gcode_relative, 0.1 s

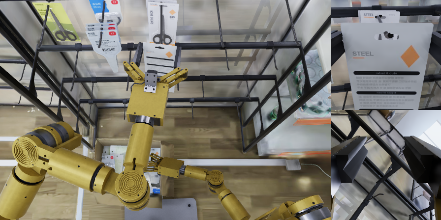R 324 95 599, 30 93 -22, -61 36 70, 44. L 491 -50 1251, 97 -19 -17, -19 -98 1, 87. Camera 68 -50 1909, 35 -1 -94, -5 -100 -1

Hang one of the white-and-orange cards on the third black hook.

T1 G91 G1 X0.0 Y0.0 Z0.0 A0.0 B0.0 C0.0 S44.8
T2 G91 G1 X0.6 Y-0.1 Z1.3 A0.0 B0.0 C0.0 S74.1
